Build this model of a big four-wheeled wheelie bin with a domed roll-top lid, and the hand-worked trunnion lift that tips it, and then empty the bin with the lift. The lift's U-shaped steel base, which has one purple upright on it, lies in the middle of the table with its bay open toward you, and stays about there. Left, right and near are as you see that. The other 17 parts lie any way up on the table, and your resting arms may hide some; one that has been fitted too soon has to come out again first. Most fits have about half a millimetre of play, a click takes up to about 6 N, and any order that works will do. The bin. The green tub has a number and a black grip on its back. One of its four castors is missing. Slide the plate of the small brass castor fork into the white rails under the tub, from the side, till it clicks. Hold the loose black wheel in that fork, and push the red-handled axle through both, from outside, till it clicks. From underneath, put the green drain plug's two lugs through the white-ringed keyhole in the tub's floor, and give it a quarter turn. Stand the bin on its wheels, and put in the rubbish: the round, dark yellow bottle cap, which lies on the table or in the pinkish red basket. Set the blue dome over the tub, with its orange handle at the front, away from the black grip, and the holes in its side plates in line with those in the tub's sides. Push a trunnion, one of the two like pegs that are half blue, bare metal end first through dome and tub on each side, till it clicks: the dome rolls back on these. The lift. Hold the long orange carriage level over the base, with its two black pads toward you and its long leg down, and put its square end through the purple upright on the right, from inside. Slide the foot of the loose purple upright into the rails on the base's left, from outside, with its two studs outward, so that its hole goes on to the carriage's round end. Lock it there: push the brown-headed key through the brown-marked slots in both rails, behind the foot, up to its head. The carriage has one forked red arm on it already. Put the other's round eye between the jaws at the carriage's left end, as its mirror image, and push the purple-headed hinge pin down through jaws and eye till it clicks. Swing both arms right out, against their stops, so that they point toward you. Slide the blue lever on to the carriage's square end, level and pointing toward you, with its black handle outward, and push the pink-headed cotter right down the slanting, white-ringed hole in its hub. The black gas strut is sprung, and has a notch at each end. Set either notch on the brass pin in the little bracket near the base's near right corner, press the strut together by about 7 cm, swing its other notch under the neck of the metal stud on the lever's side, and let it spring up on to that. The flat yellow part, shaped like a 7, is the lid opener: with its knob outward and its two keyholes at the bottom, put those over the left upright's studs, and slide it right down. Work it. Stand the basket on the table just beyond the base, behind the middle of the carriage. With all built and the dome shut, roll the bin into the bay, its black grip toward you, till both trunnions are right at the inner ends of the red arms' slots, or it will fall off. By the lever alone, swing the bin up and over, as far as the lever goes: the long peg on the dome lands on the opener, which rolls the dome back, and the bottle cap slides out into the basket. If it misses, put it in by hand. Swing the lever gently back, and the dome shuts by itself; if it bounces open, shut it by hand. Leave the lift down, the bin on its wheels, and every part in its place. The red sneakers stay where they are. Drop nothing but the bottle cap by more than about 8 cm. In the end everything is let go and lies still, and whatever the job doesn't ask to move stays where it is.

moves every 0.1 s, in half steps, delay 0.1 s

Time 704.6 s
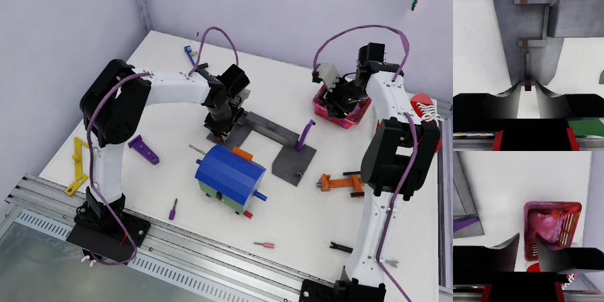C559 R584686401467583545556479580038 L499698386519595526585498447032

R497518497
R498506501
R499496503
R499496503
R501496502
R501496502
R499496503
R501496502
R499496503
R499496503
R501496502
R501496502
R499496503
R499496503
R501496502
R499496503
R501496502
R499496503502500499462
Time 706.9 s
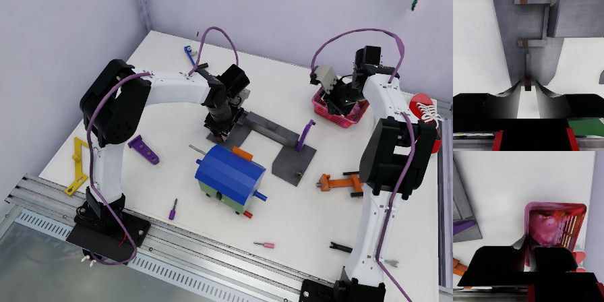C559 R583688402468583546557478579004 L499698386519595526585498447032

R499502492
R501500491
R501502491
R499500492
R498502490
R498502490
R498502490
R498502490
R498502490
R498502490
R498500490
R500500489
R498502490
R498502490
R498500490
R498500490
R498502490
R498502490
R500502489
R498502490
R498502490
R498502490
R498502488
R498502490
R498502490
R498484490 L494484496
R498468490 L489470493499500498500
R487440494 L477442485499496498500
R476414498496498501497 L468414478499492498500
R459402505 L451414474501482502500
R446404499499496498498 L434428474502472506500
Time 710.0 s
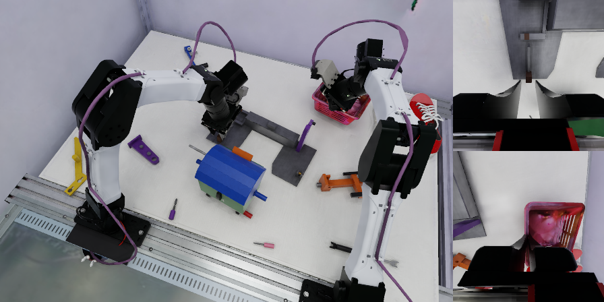C559 R581679403467583546557479580004 L497689383520594527585497448032

R444422487 L426456475501466508500
R435450482495498498498 L415476473499462513500
R429470482495498498498 L404490468497460516500
R430482484 L406496465496460517500
R424476486500500496498 L406492465497460516515
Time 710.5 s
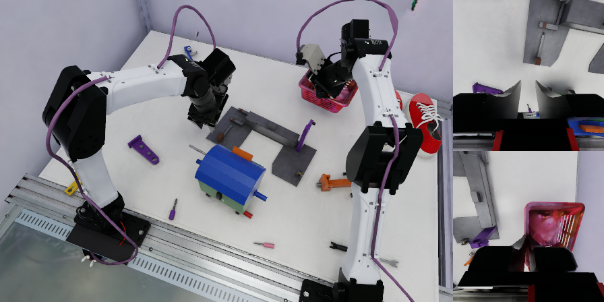C559 R566671402465584542553481582004 L486680380512594533594500465032

R422468487505500496498 L406490465499458515515
R428458491509502496498 L408492466499460515511
R428436495518502497498 L405496463502458516500
R427422500525502497498 L405496463502458516500
R432418500525502499498 L407500463502460516500
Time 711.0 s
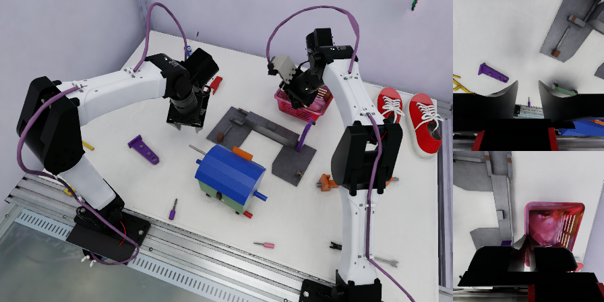C559 R549677397465587535550486585004 L473675376501593537599504486047

R439438504525502499498 L400498461504456516500
R449464507523502500498 L394498457505454518500
R471476509519504499498 L409504462503460518500
R491486516519504499498 L405502459505460518500
R502488523522504500498 L401506459505456519500
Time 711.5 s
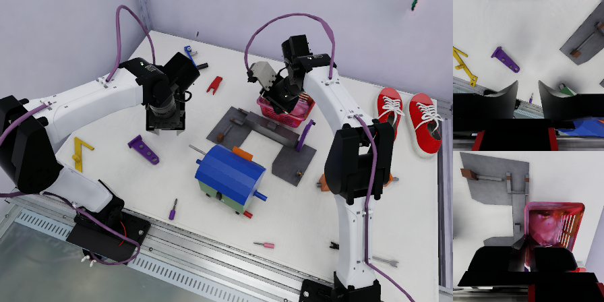C559 R538679394465586536549484586004 L461671371491591541600507507047

R509484522522504500498 L408510460505462518500
R508482521522504500498 L419520467507458519500
R507474523522504502498 L432534474509456518500
R507476519520502501498 L448558486514450520500
R506482517515502501498 L462572495518448519500
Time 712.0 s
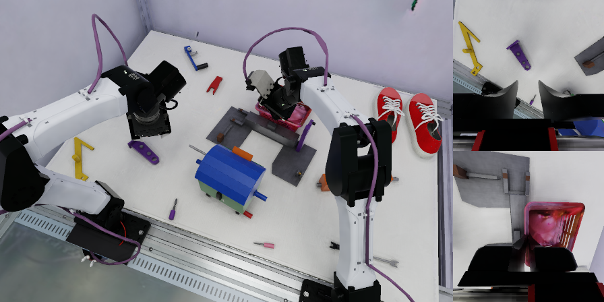C559 R538686395465585539550481585004 L449672367478587543595509530047

R508480514513502499498 L472574506526448518500
R508480510511502500498 L481576512530450516500
R508478505508502499498 L481556512525462514500
R510478503506502500498 L481548512528466511500
R509476501 L478540510528470511500
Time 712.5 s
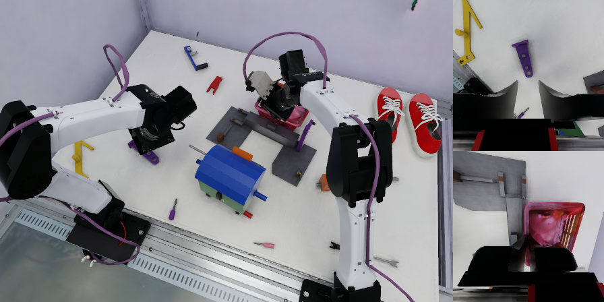C559 R538687397465583543550478584004 L448683367461580545582508556047

R509476501 L476540505522476513500
R508476499 L474540504520478514500
R508476499 L474534504519480512500
R508476499 L473532502518484513500
R508476499 L472532500516486513500
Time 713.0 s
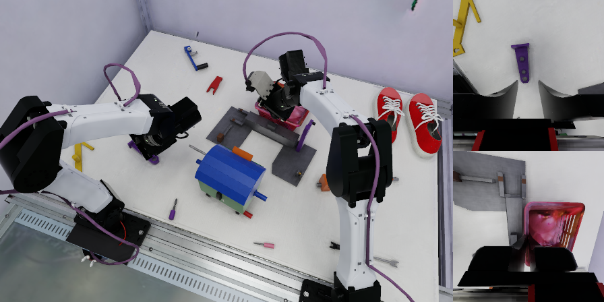C559 R538687397465583543550478584004 L447688369456575550574500567047

R508474499 L471532498516486515500
R508476499 L473526495512490515500
R508476499 L473522495510490515500
R508476499 L473518495509492514500
R509476501 L470518494508494516500
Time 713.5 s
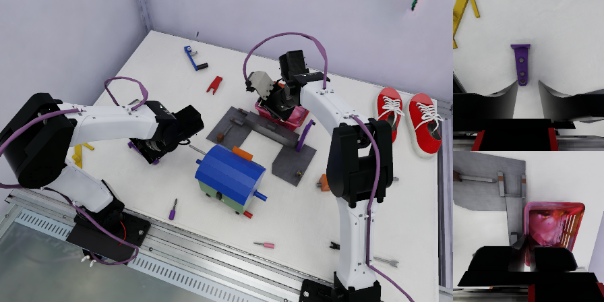C559 R538687397465583543550478584004 L447690370453571552570494572047

R507476502 L469520492506496517500
R507476502 L469518492502498516500
R507476502 L471516492500498517500
R507476502 L470514490500500517500
R507476502 L470512490498500518500
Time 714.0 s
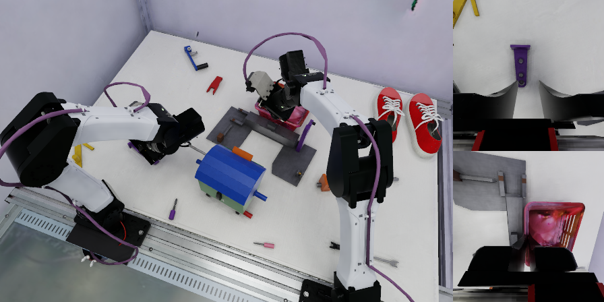C559 R538687397465583543550478584004 L447691370452570553568491573047

R507476502 L470512490498500518500
R507476502 L470512488498500518500
R506478504 L470512488498500518500
R504480505 L470512488498500518500
R503486507 L470512488498502518500
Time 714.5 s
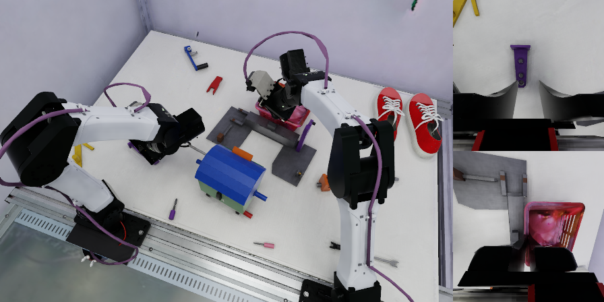C559 R538686396465583543550478584004 L447691370452569554568491573047

R503494507 L470512488496502519500
R502496506 L470512488496502519500
R501496508 L470512488496502519500
R503496507 L470512488496502519500
R503496507 L470512488496502519500
R501496508 L474512488497500516500
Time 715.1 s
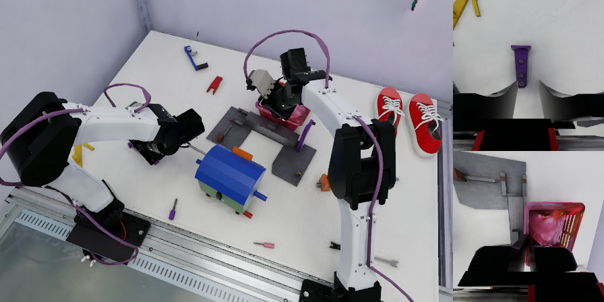C559 R538685396465583543550478584004 L446692370450568554568493573047

R501496508 L482506492498500511500
R501496508 L490502495498500507500
R501496508 L492500495
R501496508 L492500495
R501496508 L492500495
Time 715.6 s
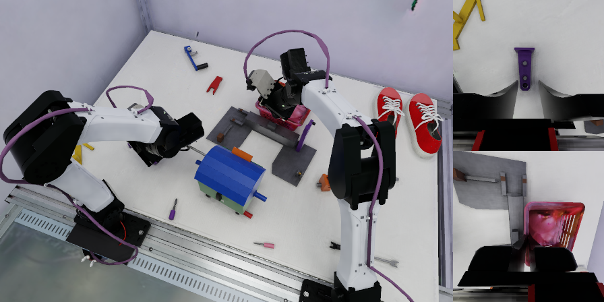C559 R538685396465583543550478584004 L445693370448567554568495573047

R501496508 L492500495
R501496508 L492500495
R501496508 L491500493
R501496508 L492500495
R501496508 L493500494
R501496508 L493500494
R500496506 L493500494
R502498512 L493500494
R506502515 L493500494
R506504517 L493500494
R507508519 L494502496
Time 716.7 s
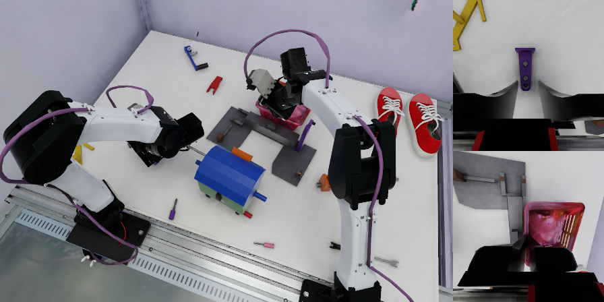C559 R539684396465583544551477583004 L444693369447566553569496573047

R504514516 L497502497
R501518513
R499524509
R498528507
R498528507
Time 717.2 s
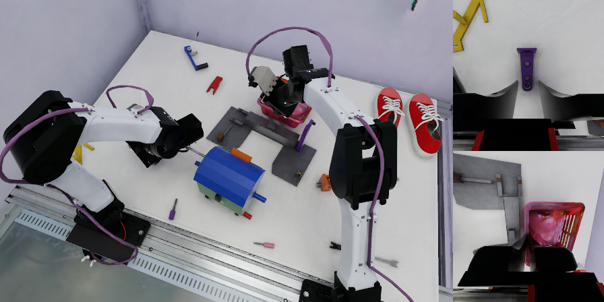C559 R540683397465582546551476582004 L444693369447566553569497573047

R498532507
R500534504
R500536504
R499538503
R500540500
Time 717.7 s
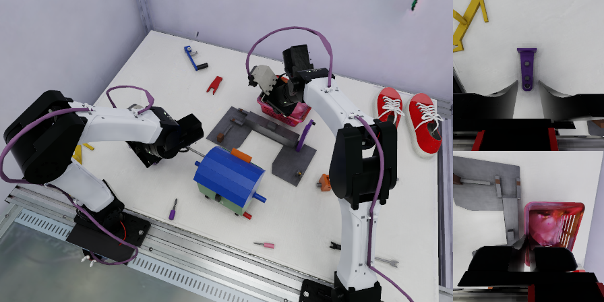C559 R539682398465581547551475582004 L444693369447566553569497573047

R500540500495498498497
R500540500495498498497
R499542498493498498497
R501542497493498498498
R501542497493498498497
R501542497493498498497
R501542497493498498498
R499542498493498498498
R501540497493498498497
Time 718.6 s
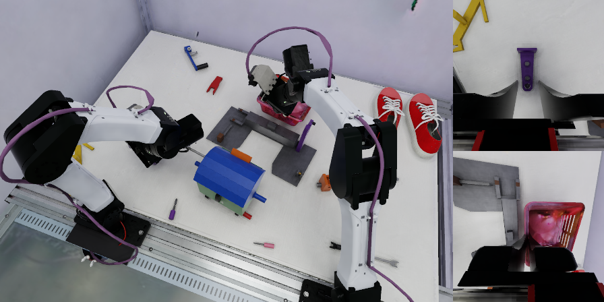C559 R539683399465581547551475582004 L444693369447566553568497573047

R500534496495498498498
R500522496
R501516497
R500516496
R501514497
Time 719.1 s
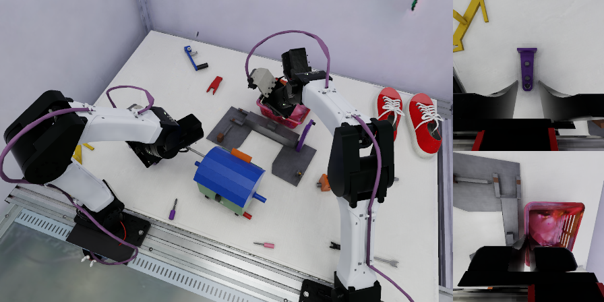C559 R539686399465582546551476582004 L444693369447566553568497573047

R499514498
R500514496
R500514496
R500514496
R500514496
R500514496
R500512496
R499510498
R500506500
R500506500
R500506500
R500506500497500499517
R500506500497500499517
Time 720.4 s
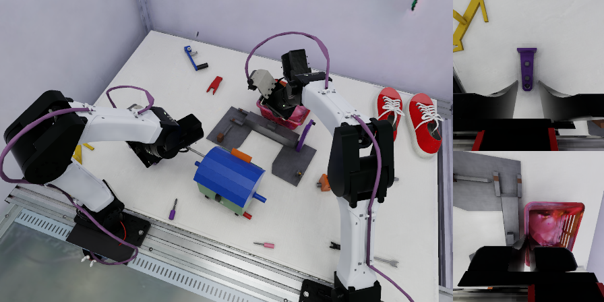C559 R539687398465582545551476583004 L444693369447566553568497573047

R500506500497500499515
R500506500
R498506501
R498504501
hold
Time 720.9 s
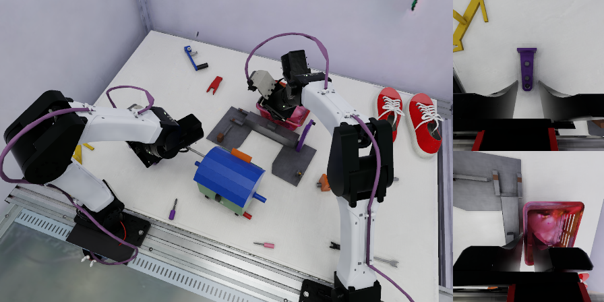C559 R540688398466583544551477583019 L444693369447566553568497573047

R498494501
R498492501
R498492501
R500494500
R500492500
R500494500
R498494501
R497494499
R497494499
R499494498
R499494498
R500494500
R499494498
R499494498
R499496498
R499496498
R499496498
R499496498
R497496499
R499496498
hold
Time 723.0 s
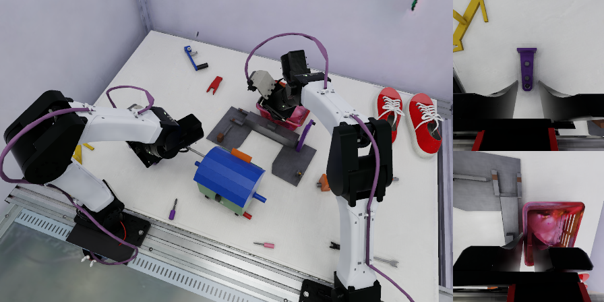C559 R540688399466582545551476583019 L444693369447566553568497573047

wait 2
L496500501
L495500504
L490500508
L485500512501500502500
L480500514
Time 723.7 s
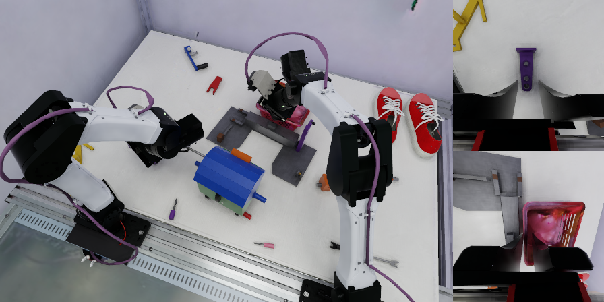C559 R540688398466583544551477583019 L443693369447566553569497573047

L477500517501502504500
L477502519
L481504522503502503500
L486506520
L491510516
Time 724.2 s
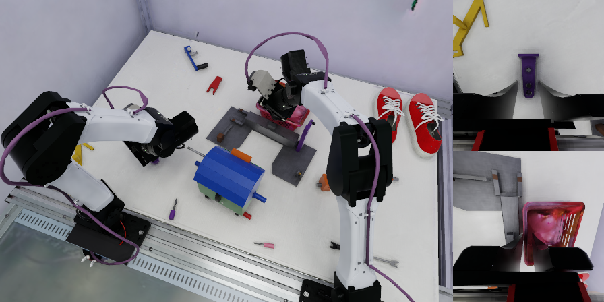C559 R540688398466583544551477583019 L440695371446565553568498573047

L493508511
L495510508
L495512508
L494512507
L491512505
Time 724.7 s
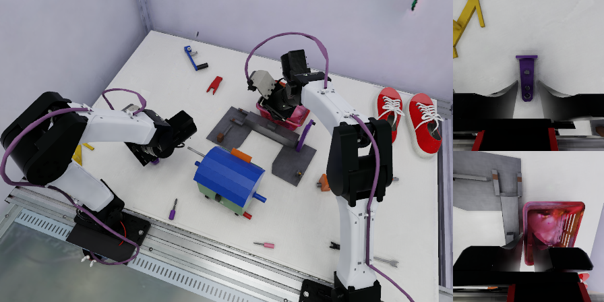C559 R540688398466583544551477583019 L440697372447565554569496572047

L491510505
L491508505
L493506505
L493504505
L493502503
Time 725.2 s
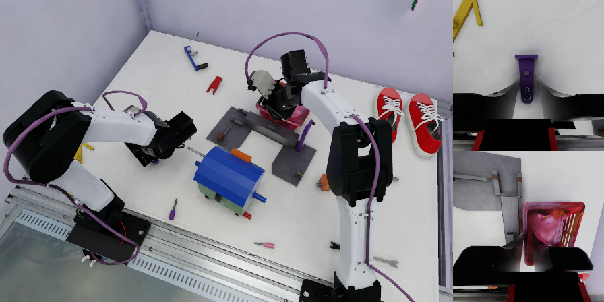C559 R540688398466583544551477583019 L440698373447565554569496572047

L493502503
L493500503
L493500503
L493502503
L493502503
L493500503
L493500503
L493500503
L493500503
L493500503
L493500503
L496500501
hold
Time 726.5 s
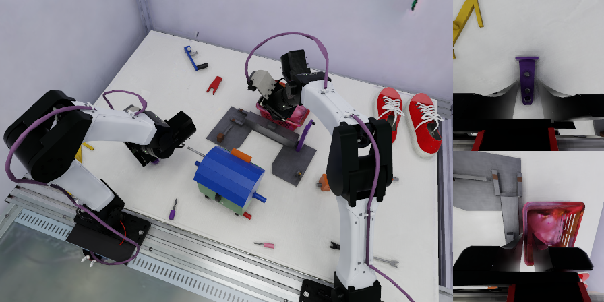C559 R540688398466583544551477583019 L439698373446565554569497573047

hold
hold
L500500500500500500460
L500500500500500500460
L500500500500500500465
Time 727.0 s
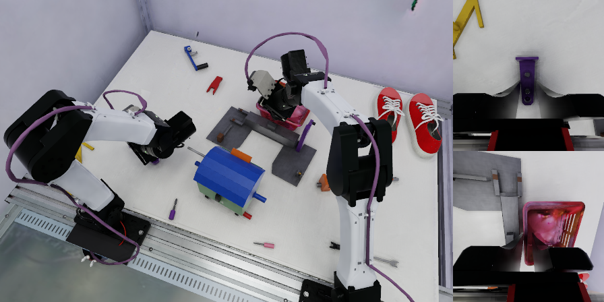C559 R540688398466583544551477583019 L439698373446565554569498573033

L500500500500500500471
L500500500500500500471
L500500500500500500471
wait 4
R497482497 L494484507
R495464491 L485470512
R504434488502500499500 L479438519
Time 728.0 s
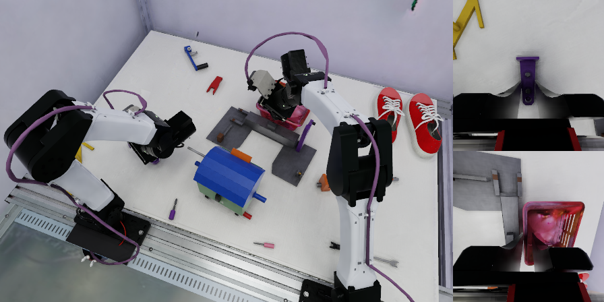C559 R540687399466583545551476583019 L438698373445564553569499573031

R514412482503504497500 L480408520
R541410484503510490500 L503412525494500489490
R566410488505516485500 L523432526485500482490
R587420493508522482500 L534462517475498480490
R577446490504518483500 L531486503474500482490
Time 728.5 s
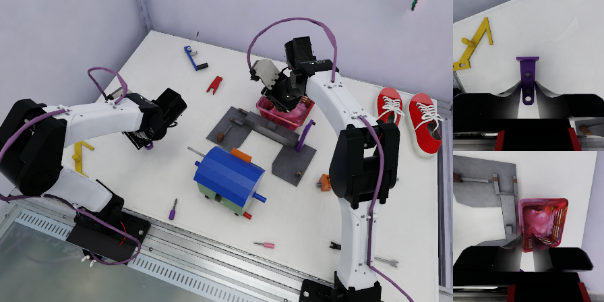C559 R543676398470583547553473581019 L436686379446566552566496575031

R580454487502520482500 L537496501473500478490
R579452487502520482500 L541498501473498474490
R587442488503522480500 L549496511471494468490
R569446489505516485500 L544494509479496472490
R578448481503520484540 L547494510476496471490
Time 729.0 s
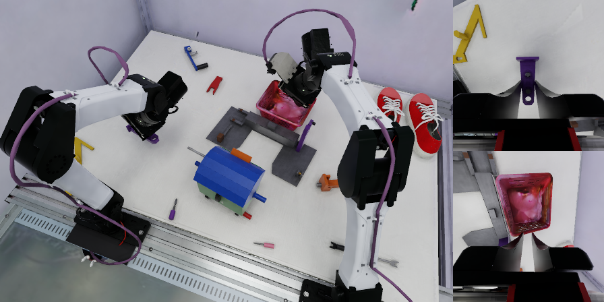C559 R558670398484585551559467574019 L441685382452578539564501577031

R585456470497524482540 L548494509475496467490
R583460466495524482540 L552490514474494465490
R585478455485528484531 L559490520472492461490
R581496443478530487527 L562488517470492460490
R566504443477528491514 L557486515473492463490
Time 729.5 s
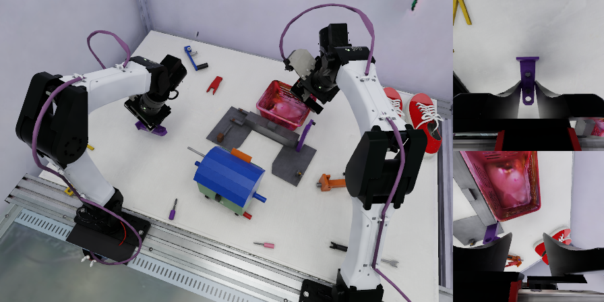C559 R571667395496587549564464568080 L446685386461588528560502580031

R563520435472530494500 L557484515472492459490
R562534427466532494500 L557482515471492458490
R554532434468530495500 L552482512474492461490
R558538429466534494500 L554480518475490458490
R560548422461536493500 L556478517474490454490
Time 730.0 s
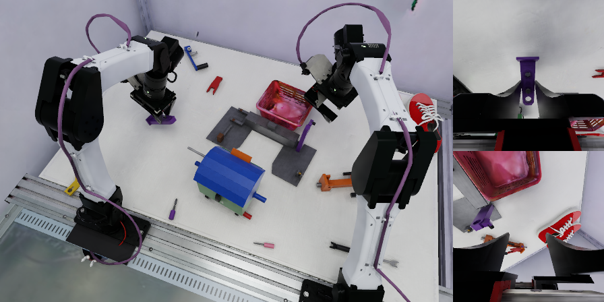C559 R582668386507593536572471562088 L453684392476596512554503584031

R548546430464532495500 L551474515478492459490
R544550425461536498500 L553472522476490454490
R540554420460540500500 L555468522473488450490
R535556412456546504500 L558462534472486444490
R534560404455550504500 L557460538474484442490
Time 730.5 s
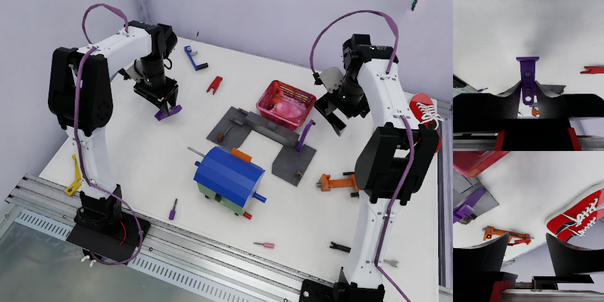C559 R590675376511598517583481553088 L458682400496600500548502588031

R523560403455552506500 L555456537473484440490
R514558407457552506500 L554450535474484437490
R501554414458550507500 L549446539475482435490
R493556415458548507500 L545442539475482435490
R489554421460546509500 L541440536478482436490
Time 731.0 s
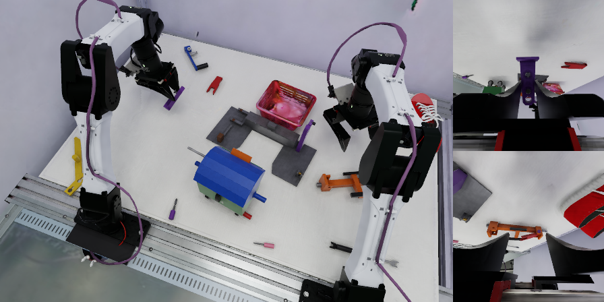C559 R594682365510599497594492532088 L462680411524597490537501593031

R487546426462540508500 L540440532482484441490
R489534438471532507500 L537446514483488451490
R487530443472526506500 L535444512487490456490
R486528447472524506500 L532446511489490459490
R487526449474520505500 L528448513491490460490
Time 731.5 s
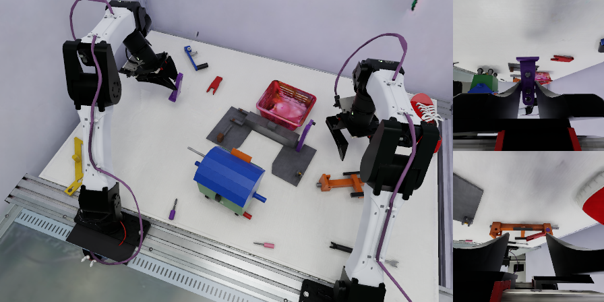C559 R594686360507599488598495517088 L463676418542589486530501595031

R488524451474518505500 L524452512492490462490
R489522455477516507500 L523452510493492464490
R489520455477516507500 L524452512494492466490
R490520457477514507500 L524452512496494467490
R490522457476514505500 L523452509494494468490
